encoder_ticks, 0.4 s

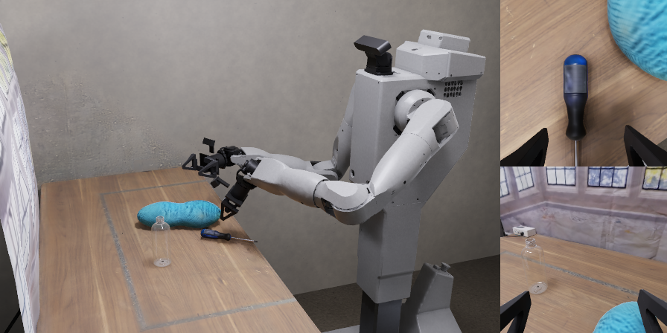R joints -10 -19 -3 97 -18 -19 31, 707 -258 227, 87 50 -1, 50 -87 0, 89. L joints 62 25 -80 -92 106 45 -51, 624 -99 103, 42 -27 -86, -53 -85 0, 61. Torso joints -235. Base. Camera 1110 1710 968, -29 -89 -34, -95 31 0
1931,1834,2011,3155,1840,1837,2397,89,2748,2328,1142,998,3259,2564,1465,61,-235,0,0,2048

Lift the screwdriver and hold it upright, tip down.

1931,1834,2011,3155,1840,1837,2397,89,2781,2303,1072,1076,3241,2540,1546,62,-235,0,0,2048
